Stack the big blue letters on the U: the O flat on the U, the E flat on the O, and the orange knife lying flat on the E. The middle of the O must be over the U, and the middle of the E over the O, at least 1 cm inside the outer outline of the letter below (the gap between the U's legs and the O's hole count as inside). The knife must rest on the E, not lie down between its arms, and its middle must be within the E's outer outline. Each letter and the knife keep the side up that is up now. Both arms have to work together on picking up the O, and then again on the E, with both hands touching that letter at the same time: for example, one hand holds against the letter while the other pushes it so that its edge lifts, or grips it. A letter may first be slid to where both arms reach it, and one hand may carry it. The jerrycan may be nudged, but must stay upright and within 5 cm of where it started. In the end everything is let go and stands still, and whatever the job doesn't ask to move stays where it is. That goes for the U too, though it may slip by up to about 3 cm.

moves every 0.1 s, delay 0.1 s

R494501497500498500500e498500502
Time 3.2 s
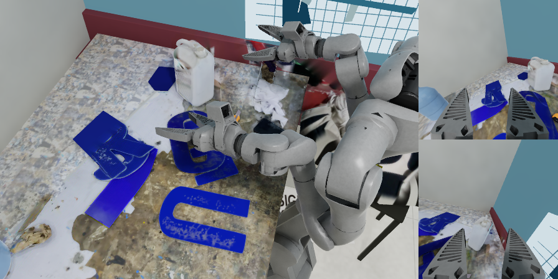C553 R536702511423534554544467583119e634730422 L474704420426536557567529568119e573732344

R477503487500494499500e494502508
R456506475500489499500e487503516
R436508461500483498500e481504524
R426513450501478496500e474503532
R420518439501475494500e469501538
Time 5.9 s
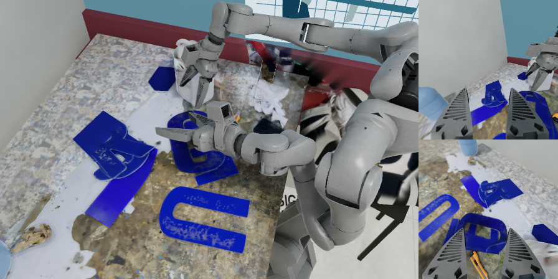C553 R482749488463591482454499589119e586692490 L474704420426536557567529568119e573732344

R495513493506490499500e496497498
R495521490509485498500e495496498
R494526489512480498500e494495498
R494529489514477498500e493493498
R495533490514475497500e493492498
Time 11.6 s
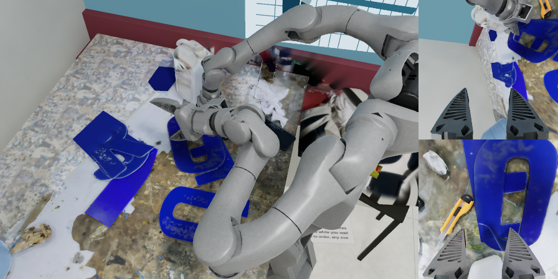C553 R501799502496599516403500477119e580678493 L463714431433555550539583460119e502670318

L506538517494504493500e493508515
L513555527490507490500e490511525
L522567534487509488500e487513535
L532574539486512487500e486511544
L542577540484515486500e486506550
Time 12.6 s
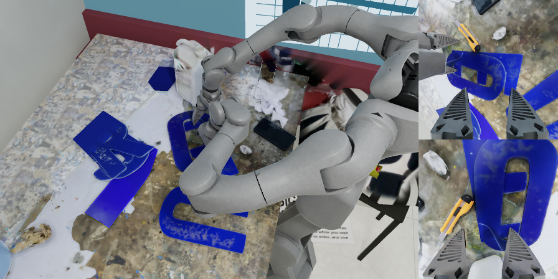C553 R501799502496599516403500477119e580678493 L499788450483597519537524410119e494672361

L509531500485511498500e507475556
L496521498487508500500e510474549
L486511500490506502500e512476542
L482504502493504502500e511479533
L484500503496502502500e509483523
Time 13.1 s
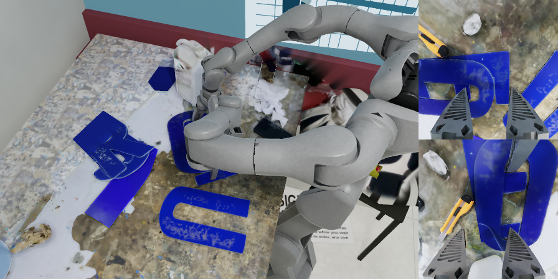C553 R501799502496599516403500477119e580678493 L499800446485599498527502404119e497663383

L489498504498501502500e506490514
L497498504e503496506
L502499502
L503500500
L503501499
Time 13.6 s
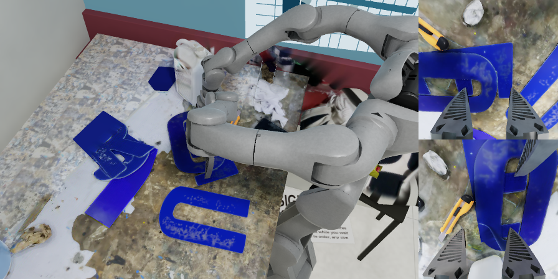C553 R501799502496599516403500477119e580678493 L494800447483598496526500403119e500659389

L503501499
L503501499
L503501499
L503501499
L502501500
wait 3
L500501499500500500460
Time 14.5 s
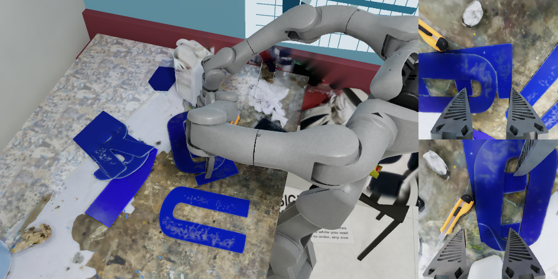C553 R501799502496599516403500477119e580678493 L495800447483598496526500403119e500659389

L499501499500500500460
L499502499500500500472
L498502500500501500495
L498502499
L498502500
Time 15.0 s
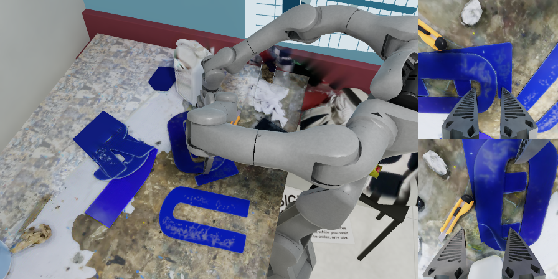C553 R501799502496599516403500477119e580678493 L495801446483599496525500403070e500659389

L497502500
L497502500
L497503500
L497503500
L498502500
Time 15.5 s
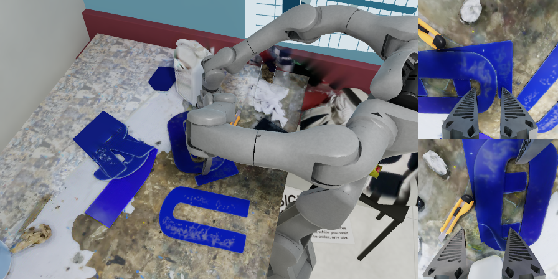C553 R501799502496599516403500477119e580678493 L494802446483599495525500403070e500660388

L498502500
L497502500
L497502499
L498503500
L499503500
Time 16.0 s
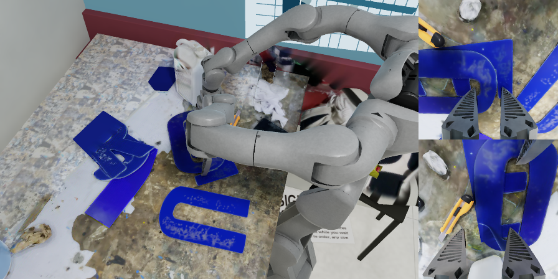C553 R501799502496599516403500477119e580678493 L493802446483599496525500403070e500660388

L499502501
L499502501
L499502501
L500503501
L500503501
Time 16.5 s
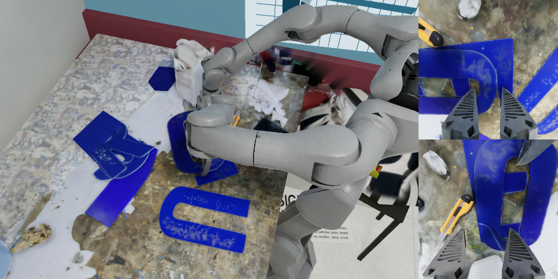C553 R501799502496599516403500477119e580678493 L493803446483599495525500403070e500661388

L500502500
L500500500
hold
L500499500
L499498500
L498498500
L498498500
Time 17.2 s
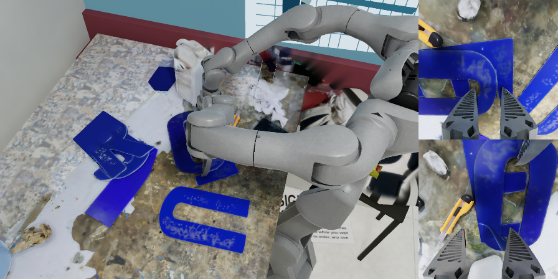C553 R501799502496599516403500477119e580678493 L493803446483599496525500403070e500661388

L499499500500500500493
L499500500500499500493
L499500500500499500487
L500500500500500500487
L500500501500500500487
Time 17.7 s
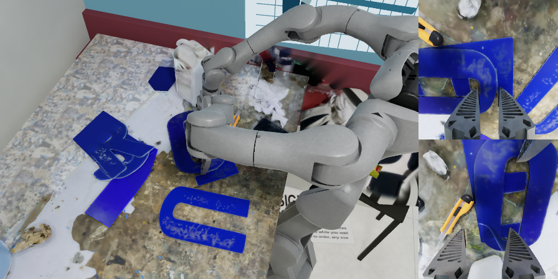C553 R501799502496599516403500477119e580678493 L492803446483599496525500403050e500661388

L500500501500500500487
L501500500500500500487
L501500500500500500493
L501500500500500500493
L500500500500500500493
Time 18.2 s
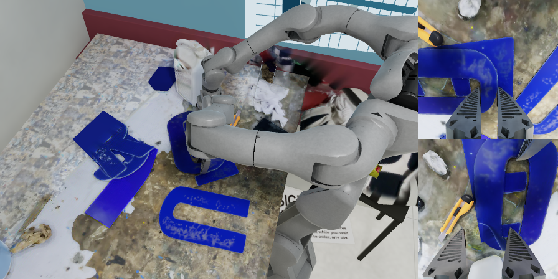C553 R501799502496599516403500477119e580678493 L492803446483599496525500403049e500661388

hold
R500501500501500500473
R499501501501499500473
R498502501501499501490
R498502501
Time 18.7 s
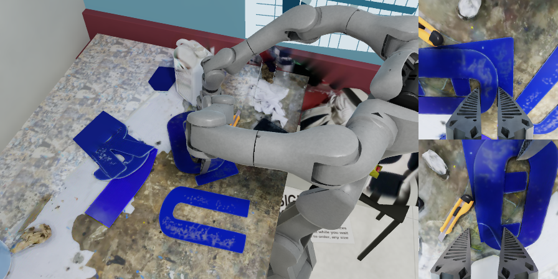C553 R500800502496598517403500477089e580678493 L492803446483599496525500403049e500661388

R499502502
R499503503
R499503501
R498503500501500500500
R498502500
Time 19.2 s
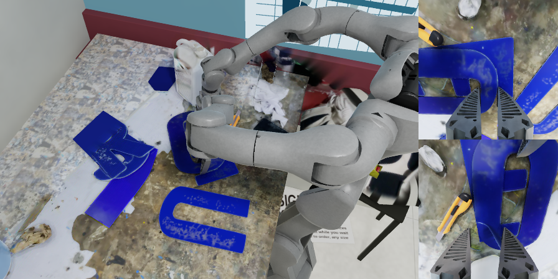C553 R499800503495598518403500477090e580679492 L492803446483599496525500403049e500661388

R499503500
R499503502
R499503501
R499502500501499500500
R498503500
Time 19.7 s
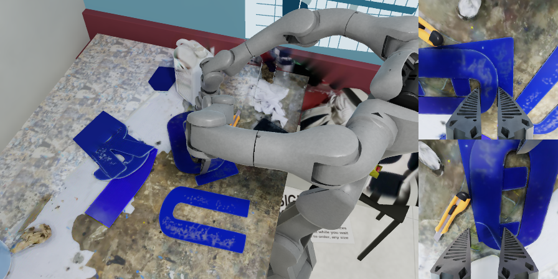C553 R498801503495598519403500476090e579680491 L492803446483599496525500403049e500661388

R498503501
R499503501
R499503500501500500500
R499502500
R500502500
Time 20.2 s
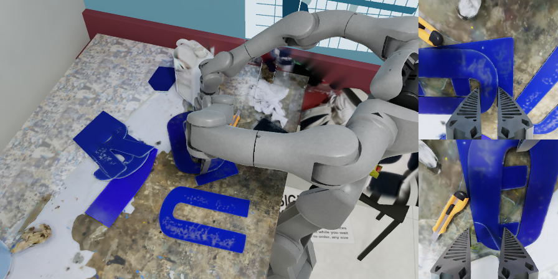C553 R497802503495598519403500476090e578681489 L492803446483599496525500403049e500661388

R500503501
R501503501
R501503500
R501503500
R501503501
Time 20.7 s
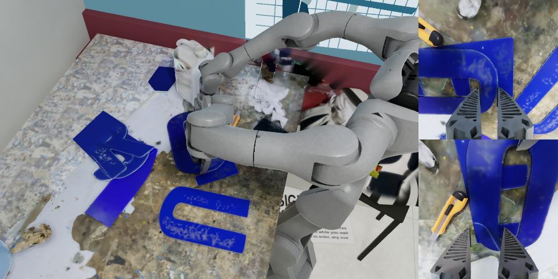C553 R497803503495598520403500477090e578682489 L492803446483599496525500403049e500661388

R501503500
R501503500
R500503500
R500503500
R501503500
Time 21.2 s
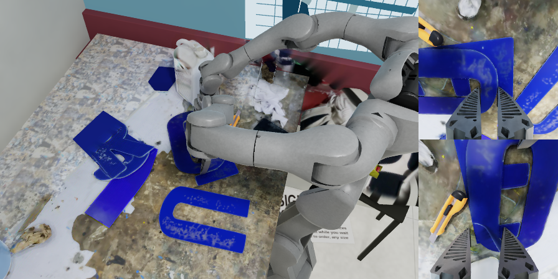C553 R497804503495598520403500477090e578682488 L492803446483599496525500403049e500661388

R501503500
R500500500
hold
R501499500
hold
R501498501
R500498501
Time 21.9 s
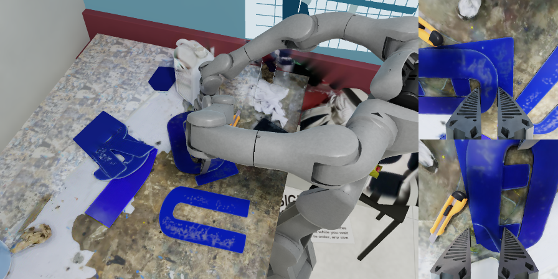C553 R497804503495598520403500476090e578682488 L492803446483599496525500403049e500661388

R500499502500501500495
R500499502500501500495
R501500501500500500493
R501500500500500500493
R500500500500500500493
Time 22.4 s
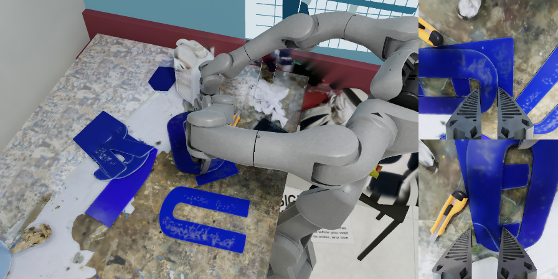C553 R497803503495598520403500476079e578682488 L492803446483599496525500403049e500661388

R500499501500500500493
R501499501500500500493
R501500501500500500493
R501500501500501500493
R501500501500501500495
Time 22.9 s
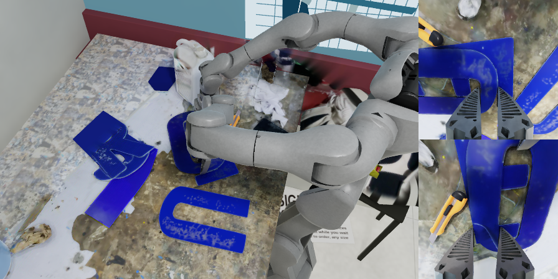C553 R497803503495598520403499476071e578682489 L492803446483599496525500403049e500661388

R500500501501500500495
R501498502500500500507 L500499500
R501497501 L500498500
R500495501 L500496500
R499494502 L499495501
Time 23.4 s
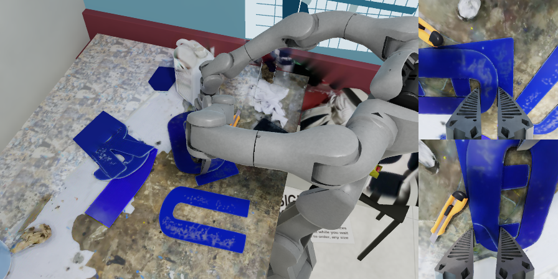C553 R498803503495598519403500476071e579682489 L493803446484599495525500403049e500660388

R499493502 L499493501
R500492502 L499492501
R499491502 L499491501
R499490502 L499490501
R499490502 L499490501
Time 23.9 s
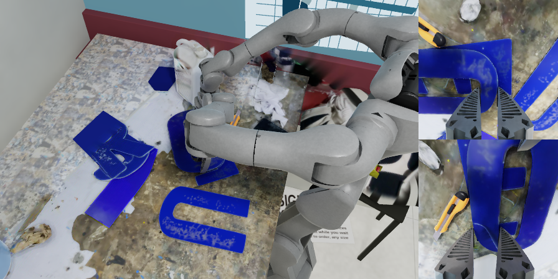C553 R498800503495598519403500476070e579679491 L493800445483599495525500403049e499659388

R499489503 L499490501
R499493503 L499493501
R499496503 L499496501
R499498502 L499498501
R499498502 L499498501
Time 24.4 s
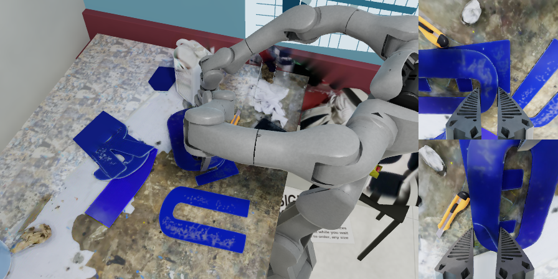C553 R498798503495598519403500476070e579677492 L493797445483599495525500403049e498657387

R499498502 L499498501
R499498502 L499499501
R499498503
R500498502
R500498502
R499499502
R499499502
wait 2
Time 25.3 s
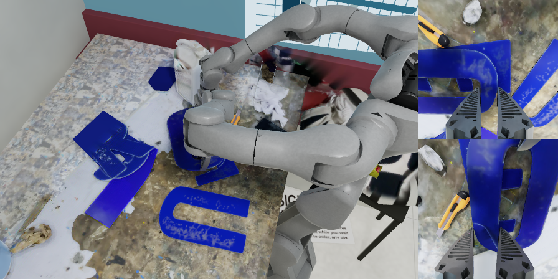C553 R498797503495598519403500476070e579677492 L493797446483599496525500403049e498657387

hold
R500495501501501500524 L499499499
R500490501501501500524 L499499499
R500486500500500500514 L497498496
R500484501 L496497492500501500490
R499483501 L494497490
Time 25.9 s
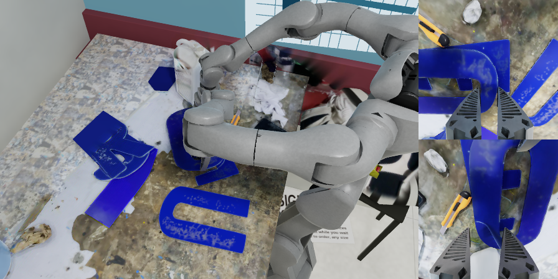C553 R498794503495598520403500476093e579675494 L492796445484599495525500403049e498656386

R499486500 L495498492500502500490
R499488499 L494498492500505500490
R500489499 L493497490500506500490
R500488499 L492497489501506500490
R500489499 L492497490501506500490
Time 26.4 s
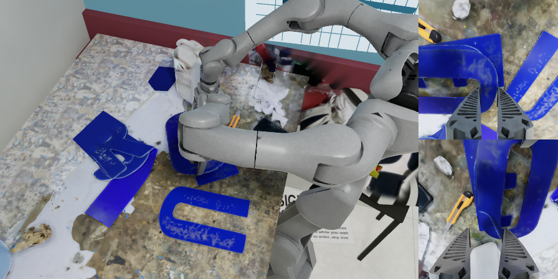C553 R498787503495598520403500476093e580670496 L489795439484599496520499402049e495653380

R500492498499499500500 L493498489500508500490
R501495497e499490502 L492499489500511501490
R502497496e498490501 L493499489500512500490
R498496498499499500500 L495499492501509500490
R499498497 L494499492501509500490
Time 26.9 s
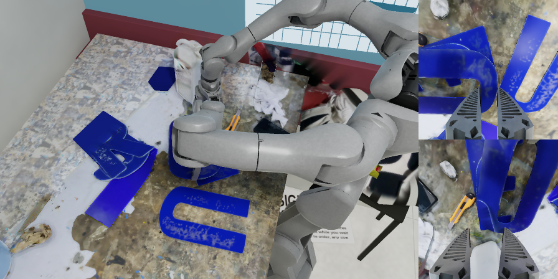C553 R498785502495598519403500476093e580667497 L485794433483599499505500400049e493649374

R501500496499499500500 L494500489500512500490
R502500495 L493500488500513500490
R501499498 L497500493500508500490
R501499498499499500500 L497499493500508500490
R501500497 L495500490500512500490
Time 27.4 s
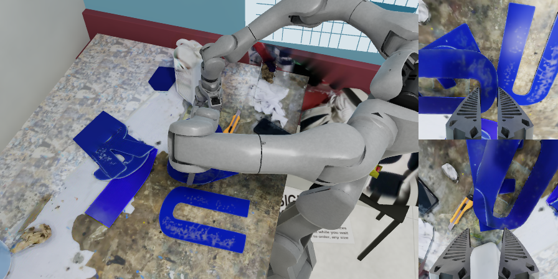C553 R499785501495598518403500475093e580666497 L483795429483599501489500401049e492647370

R502500496499499500500 L494500487500514499490
R501500497 L496500493500509499490
R501499498499499500500 L495500492500508500490
R502500497 L494500490500511501490
R502500496498499500500 L495500487500513500490
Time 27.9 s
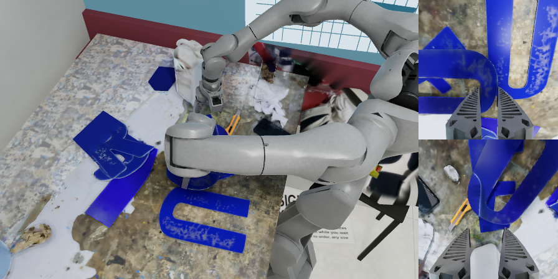C553 R500785499495599516404500473093e581665498 L479795423483598505470499405049e491644365

R501500498e498494500 L497500493500508499490
R501500498e498494500 L496500491500508499490
R499497497500498500500 L494500489500512500490
R500499495 L494500486500513500490
R500499496 L496500492500508500490
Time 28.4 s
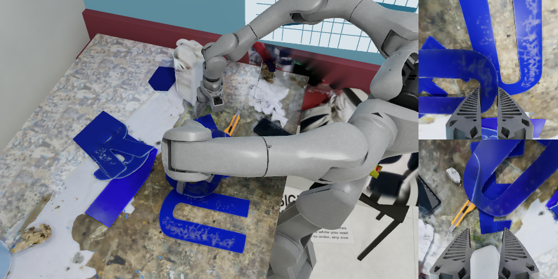C553 R501785498496599515404500472093e581664498 L477795418485599508452500412049e491641361

R501501497499499500500 L496500490500508500490
R501502497 L494501488500511500490
R501503497 L494501485499512500490e501493496
R501503497499499500500 L496500491499508500490
R501506498 L496499492500508500490
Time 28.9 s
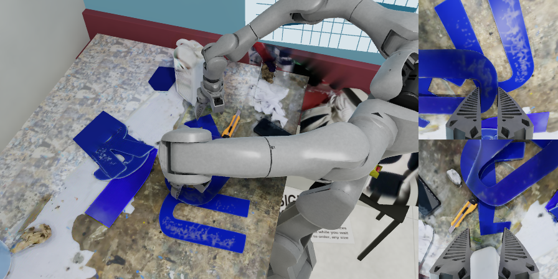C553 R501785497495599514404500471093e581664499 L474795414486599510440500420049e491639358

R502508498 L494500489500512500490
R502510498 L494501484499513499490
R502507498 L496500490499508499490
R502509499 L496500489499507500490
R501511499 L495501487500511500490
